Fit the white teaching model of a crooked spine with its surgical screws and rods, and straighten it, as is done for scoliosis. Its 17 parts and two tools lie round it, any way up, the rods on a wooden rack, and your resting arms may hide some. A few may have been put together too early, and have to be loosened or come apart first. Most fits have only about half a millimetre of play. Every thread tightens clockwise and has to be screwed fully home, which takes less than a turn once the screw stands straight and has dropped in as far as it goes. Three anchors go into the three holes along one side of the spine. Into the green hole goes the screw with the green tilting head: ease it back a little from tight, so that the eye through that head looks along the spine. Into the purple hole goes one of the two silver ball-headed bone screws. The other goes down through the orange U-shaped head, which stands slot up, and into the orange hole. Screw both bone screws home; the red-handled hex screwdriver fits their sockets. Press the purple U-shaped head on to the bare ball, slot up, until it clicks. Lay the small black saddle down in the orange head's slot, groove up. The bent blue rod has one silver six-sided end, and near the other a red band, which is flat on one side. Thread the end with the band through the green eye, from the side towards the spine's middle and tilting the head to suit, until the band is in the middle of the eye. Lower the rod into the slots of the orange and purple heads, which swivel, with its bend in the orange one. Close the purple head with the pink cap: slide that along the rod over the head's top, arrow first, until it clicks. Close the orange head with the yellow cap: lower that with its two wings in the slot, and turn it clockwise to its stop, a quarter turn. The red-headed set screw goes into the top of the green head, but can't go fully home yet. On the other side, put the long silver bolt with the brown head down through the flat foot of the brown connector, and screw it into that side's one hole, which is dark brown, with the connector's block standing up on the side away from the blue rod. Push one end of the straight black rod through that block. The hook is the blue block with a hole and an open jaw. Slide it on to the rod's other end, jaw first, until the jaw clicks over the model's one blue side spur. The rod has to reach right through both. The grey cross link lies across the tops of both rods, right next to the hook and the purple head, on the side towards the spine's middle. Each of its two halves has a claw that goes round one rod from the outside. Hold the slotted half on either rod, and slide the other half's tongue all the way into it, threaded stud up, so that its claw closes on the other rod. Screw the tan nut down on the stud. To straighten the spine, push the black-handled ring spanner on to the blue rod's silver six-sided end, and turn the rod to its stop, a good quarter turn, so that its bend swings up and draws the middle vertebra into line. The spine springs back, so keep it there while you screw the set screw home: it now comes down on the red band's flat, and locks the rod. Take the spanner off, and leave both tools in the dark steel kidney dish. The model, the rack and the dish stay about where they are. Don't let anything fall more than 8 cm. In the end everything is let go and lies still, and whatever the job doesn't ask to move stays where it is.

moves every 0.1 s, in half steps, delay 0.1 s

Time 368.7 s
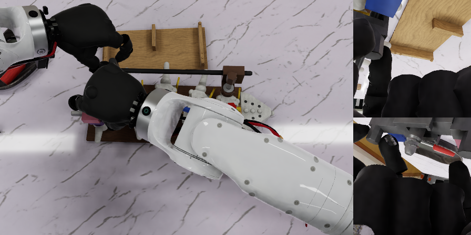C569 R463639309454589501561532427021e577608245 L468643333537585463566504575010e396587251

R577458509501512488513
R605472517500516482513
R622482521499520478507
R624482521501520478500
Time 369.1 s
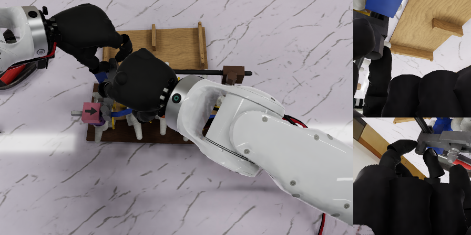C569 R484632313467594505556524420032e589602243 L468643333537585463566504575010e396587251

R626482521501520478500
R628484521501520478500
R626484523501520478500
R626488521499522478500
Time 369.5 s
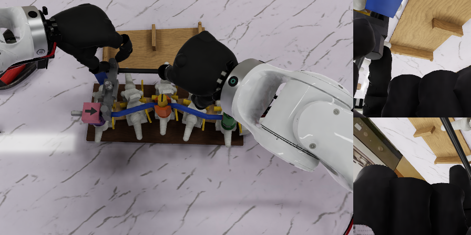C569 R507630317481598509548517414033e600596239 L468643333537585463566504575010e396587251

R626506521501522478500
R624524523501520478500
R623542519499520478500
R624548521499520478500
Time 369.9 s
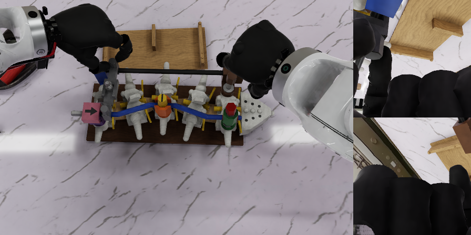C569 R533632322498599510536510407033e609588234 L468643333537585463566504575010e396587251

R623550519497520477500
R625550519499520478500
R624550521499520478500
R625552519497522477500
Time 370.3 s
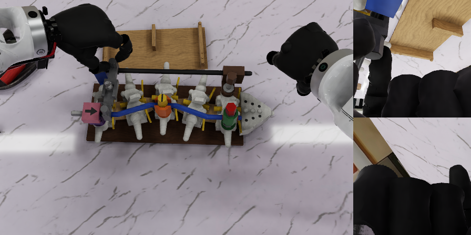C569 R558641327516598509524505403033e614584230 L468643333537585463566504575010e396587251

R623552519499522478500
R623554517499520478500
R621554516496520479500 Le496490503
R619550516496520479500 Le494490503
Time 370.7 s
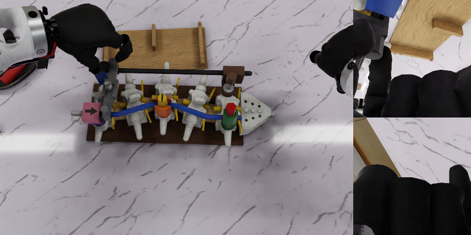C569 R583651332532595505510502401033e614583230 L468643333538585463566504575010e396587251

R599542516498516482500
R583536514500514486500
R557526509499510490500
R542520505499508492500
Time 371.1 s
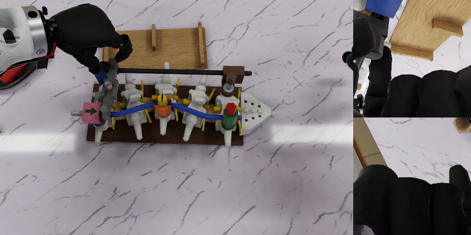C569 R602658335543590500499501400033e613585231 L468643333537585463566504575010e396586251

R518512502
R504506500
R496502500
R496502500
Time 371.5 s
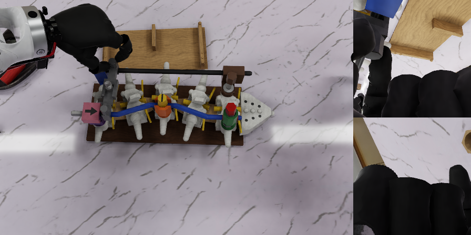C569 R606660336546589499496501400033e612585232 L468643333537585463566504575010e396586251

R496502500
R496502500
R496502498
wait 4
R511512507500498502500
R522522517500496502500
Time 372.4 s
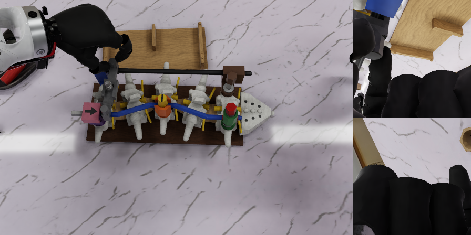C569 R606661336545589500497501400033e612586233 L468643333537585463566504575010e396586251

R528528515498496502500
R524528515
R517528508
R510528503
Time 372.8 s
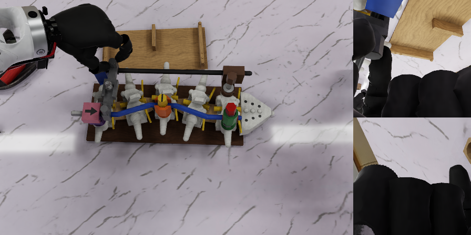C569 R611665339544590500499501400033e610587234 L468643333537585463566504575010e396586251

R506526501
R508522501
R506512501
R502504500
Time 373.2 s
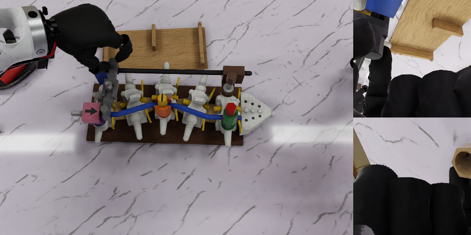C569 R612670339544590500499500400033e608589235 L468643333537585463566504575010e396586251

R500500502500500500473
R500500502500498500473
R500500502500498500491
R500500500500500500491
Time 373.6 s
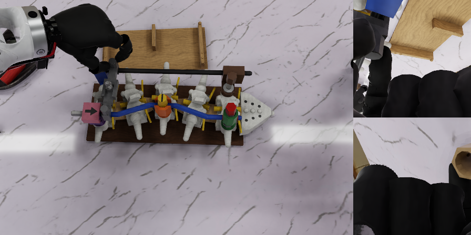C569 R612671339544590500500500400022e608589235 L468643333537585463566504575010e396586251

R502498500500500500491
hold
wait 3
R500476502
R500454502
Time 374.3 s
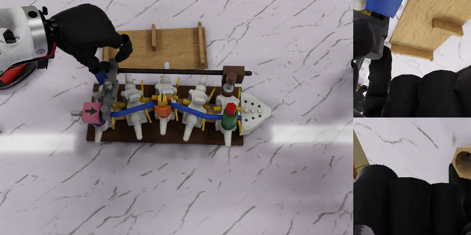C569 R612670339544590500500500400022e609588235 L468643333537585463566504575010e396586251

R482440500502492498490
R462440496502484500490
R423450489500470500490
R397456484500458498490
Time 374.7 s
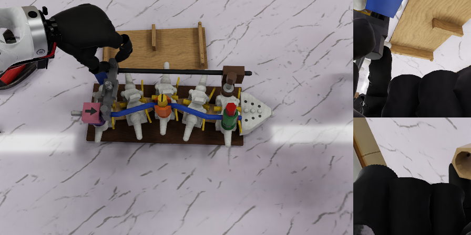C569 R607659338545589504508501400022e613583232 L468643333537585463566504575010e396586251

R378462479500450500490
R378462477500450500490
R378458479502450500490
R375456481502448500490
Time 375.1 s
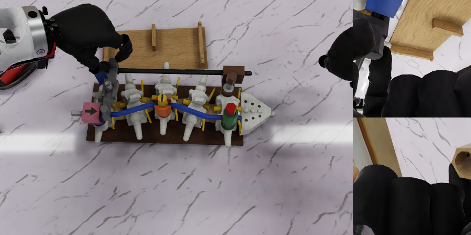C569 R583650335541589519541501409022e616579230 L468643333537585463566504575010e396586251

R377456481500448500490
R377456481500450500490
R379454482502452500490
R375454481502450500490
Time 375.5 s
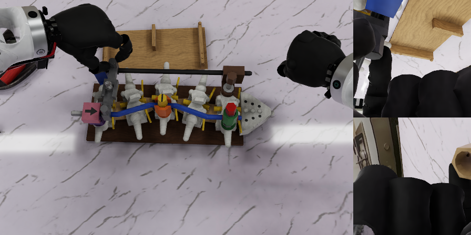C569 R559641331532589533571501430022e617577232 L468643333537585463566504575010e396586251

R377454483502450500490
R375454485502450500490
R375464485502448500490
R373472483502448500490
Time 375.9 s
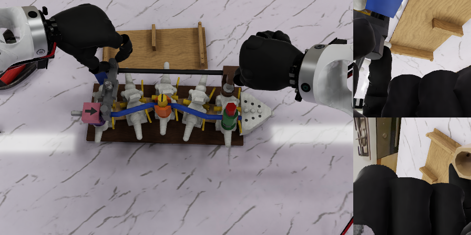C569 R530632326515588544594501465022e612579241 L468643333537585463566504575010e396586251

R375488483502448500490
R373496485502448500490
R373504485500448498490
R373504485500448498490
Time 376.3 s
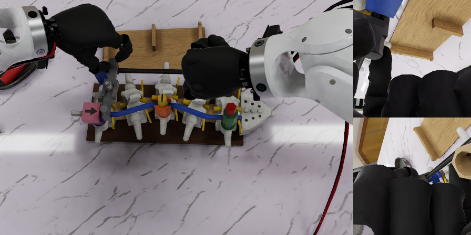C569 R507630323500588548600501498022e603582252 L468643333537585463566504575010e396586251

R379508486502450498490
R383512486502452498490
R401514488500458498490
R416514492500466498490
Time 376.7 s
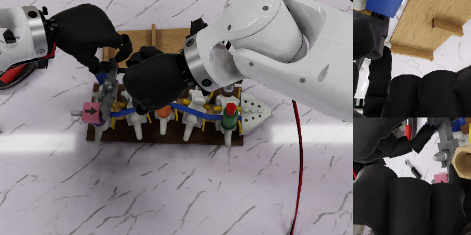C569 R480632318481588544593501537022e586581268 L468643333537585463566504575010e396586251

R444512499502478498490
R458508497502484498490
R482506500500492498490
R494502501
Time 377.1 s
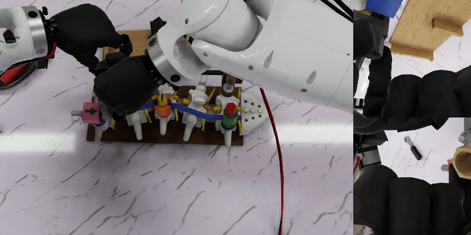C569 R472633318477588543588500548022e577579273 L468643333537585463566504575010e396586251

hold
hold
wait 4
R485502508500504502490
R472504517498508500490
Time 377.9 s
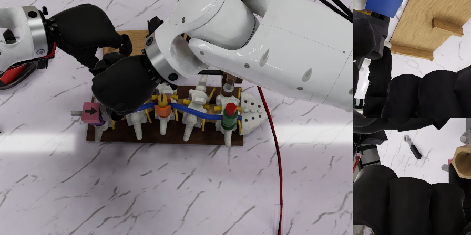C569 R471634318477588542588500548022e575579274 L468643333537585463566504575010e396586251

R468506516496510500490
R472506517498510500490
R486512512498506500490
R496516503
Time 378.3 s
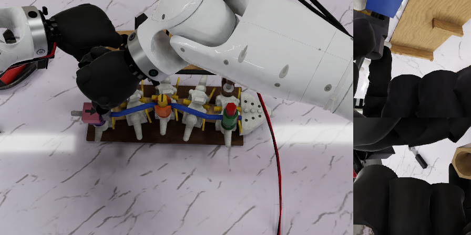C569 R465635321480588543590500543022e570580275 L468643333537585463566504575010e396586251

R502520502
R500520498
R500518498
R500518498
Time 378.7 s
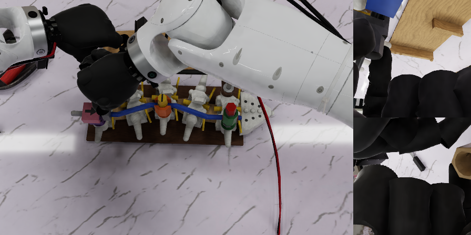C569 R465638322480588542590500543022e568581275 L468643333537585463566504575010e396586251

R500514500
R500506500
hold
hold
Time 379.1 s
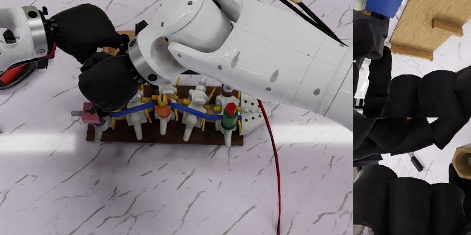C569 R465639322480588542590501543022e568583274 L468643333537585463566504575009e396586251

R500502500500516500490
R500502500500532500490
R500502498500542500490
R500502498500546500490
R500502498500548502490
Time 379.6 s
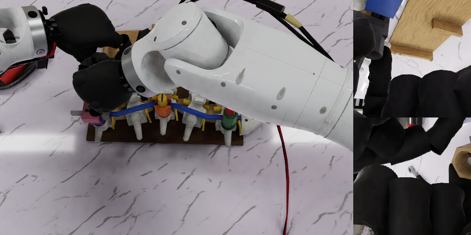C569 R465640322491588546598500520022e569588270 L468643333537585463566504575009e396586251

R500502498500548502490
R500502498500548500490
R500504498500546500490
R500504498500538502490e475530473
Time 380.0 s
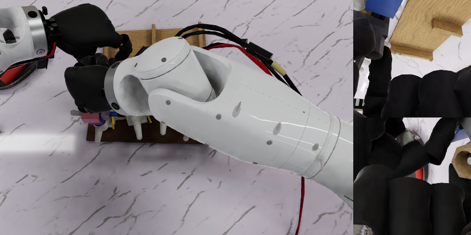C569 R464640322509588547598500482022e566599261 L468643333537585463566504575009e396586251

R502504498498530502490e482520482
R502504498498514500490
hold
hold
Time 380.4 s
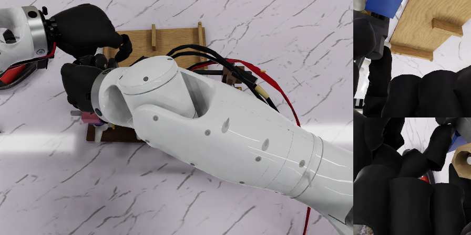C569 R464640322514588545595501470022e563603258 L468643333537585463566504575009e396586251

hold
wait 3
R502502500500500500517
R502502500500500500517
R502502500500500498507
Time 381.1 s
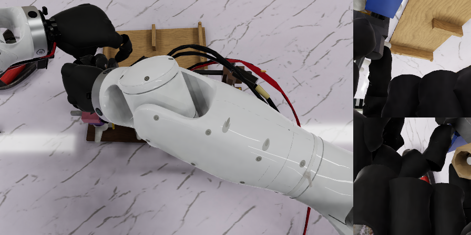C569 R465640322514589544595500469029e563603258 L468643333537585463566504575009e396586251

R498496500
R496496500
R498496500
R498496500502482500500
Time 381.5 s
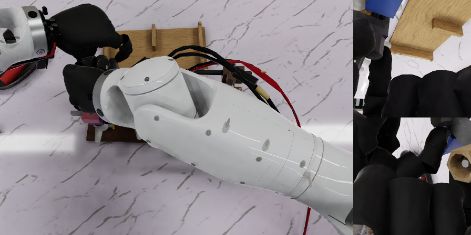C569 R465641322514589544595500470030e564601259 L468643333537585463566504575009e396586251

R500496500502466500500
R509500507500444498500
R509502507500428498500
R516502514502432496500
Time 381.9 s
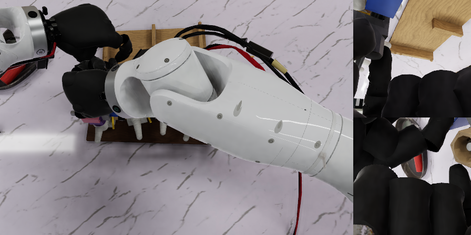C569 R463640320494589545600503509030e568593266 L468643333537585463566504575009e396586251

R514502514504442497500
R511502511502458496500
R507502511502472496500
R505504509502486498500
